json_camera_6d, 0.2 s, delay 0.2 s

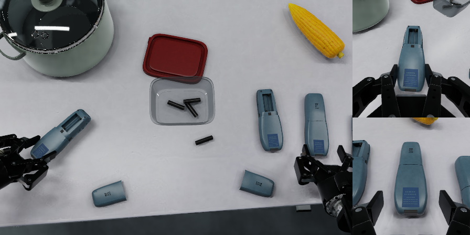R 326 69 861, 3 -61 80, 100 3 -2, 75. L -293 67 853, 54 -32 78, 75 61 -27, 52. Camera 877, -1 -31 -95
{"right": {"position": [0.326, 0.069, 0.861], "rotation": [0.011, -0.795, -0.606, 0.999, 0.029, -0.020], "gripper": 0.075}, "left": {"position": [-0.293, 0.067, 0.853], "rotation": [0.390, -0.724, -0.568, 0.746, 0.611, -0.265], "gripper": 0.052}}

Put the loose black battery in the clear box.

{"right": {"position": [0.325, 0.061, 0.872], "rotation": [0.012, -0.794, -0.607, 0.999, 0.029, -0.017], "gripper": 0.076}, "left": {"position": [-0.295, 0.074, 0.867], "rotation": [0.412, -0.703, -0.580, 0.742, 0.628, -0.234], "gripper": 0.012}}
